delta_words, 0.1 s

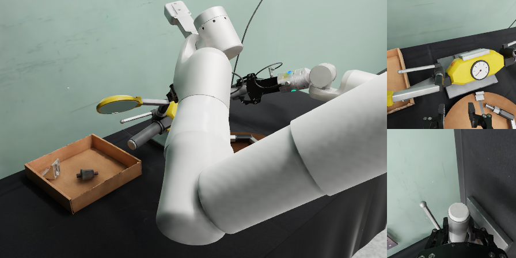R 128 518 1123, -86 36 35, 22 90 -38, 29. L -20 401 857, -25 72 65, 88 -12 46, 37. Camera 613, 0 50 87, 100 0 0

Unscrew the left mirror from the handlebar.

R close 29 L left 14 up 7 away 2 tipnear 1 ccw 4 tipright 1 open 1
